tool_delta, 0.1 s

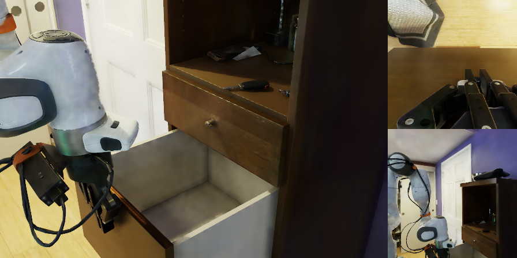R -159 486 573, 10 99 5, -62 3 78, 12. Camera 513, 0 46 89, 100 0 0

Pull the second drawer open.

R515497496501503500522
